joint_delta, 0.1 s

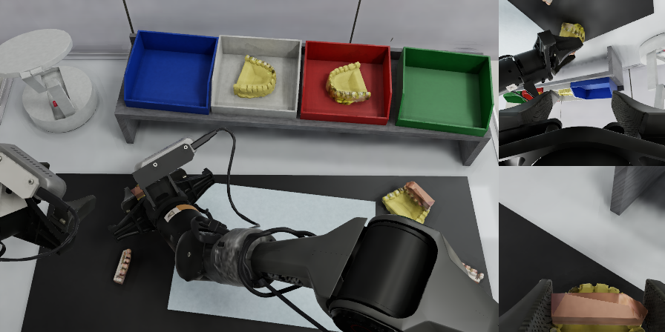R joints 63 136 -82 59 -27 -43, 359 159 62, 70 48 -53, 56 -83 -2, 51. L joints 14 67 -32 -65 40 94, 292 234 192, 63 -46 -63, 59 81 0, 75. Camera 1 -1 770, 48 0 -88, -2 -100 -1

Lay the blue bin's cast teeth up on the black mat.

R494512492473503514489 L501499506496501501501
